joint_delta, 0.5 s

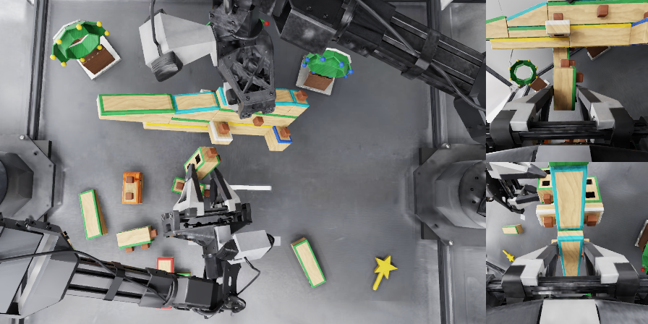R joints -25 28 -31 19 98 -39, 136 -3 204, -35 5 -94, 90 30 -32, 31. L joints -22 42 -3 64 109 -98, 31 54 124, 98 18 -12, 7 -80 -59, 32. Camera -7 -11 712, 9 -1 -100, 2 -100 1

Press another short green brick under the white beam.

R500500500500500500469 L516481483521505521468
